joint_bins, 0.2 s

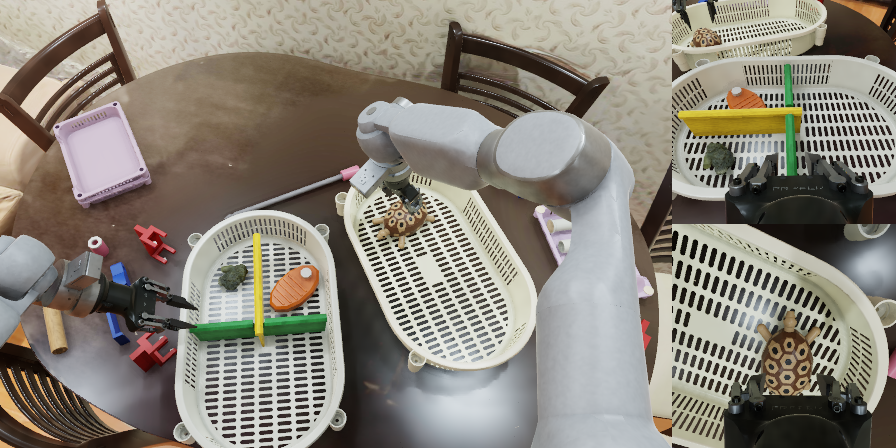R joints 29 66 -110 57 18 -2 -54, 624 -350 92, 12 -23 -97, 90 44 0, 62. L joints -1 -42 61 -70 -37 -3 67, 488 113 130, -15 -68 -72, -98 22 0, 33. Camera 66 -25 1026, 50 -16 -85, -30 -95 0

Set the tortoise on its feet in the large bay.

128 128 128 128 128 128 128 168 128 128 128 128 128 128 128 83
